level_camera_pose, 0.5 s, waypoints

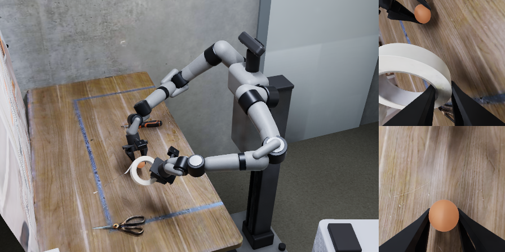R -216 1173 1426, 24 87 -43, -88 1 -47, 39. L -136 1109 1258, -47 78 42, 81 57 -15, 23. Base. Camera 1247, 0 56 83, 100 0 0
R446793607524587457412501453039 L466777565453578542581557485023 B500500500

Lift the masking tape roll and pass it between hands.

R445799608523588459412501452034 L466777565453577542581557485018
